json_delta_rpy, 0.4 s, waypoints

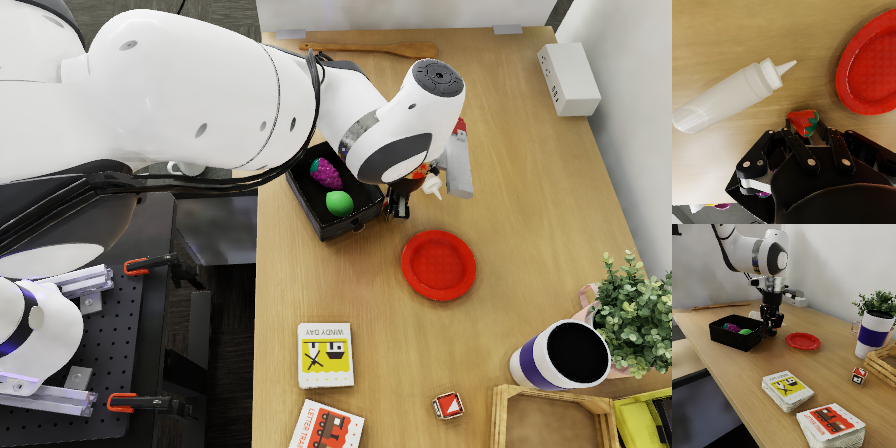R 629 198 23, -4 1 -100, -12 -99 -1, 49. Camera 474 -201 777, 5 44 -90, 100 -8 2

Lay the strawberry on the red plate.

{"arm": {"position": {"x": 6.1, "y": -0.2, "z": 9.9}, "rotation": {"roll": -0.8, "pitch": -2.0, "yaw": -1.3}, "grip": 0.05}}
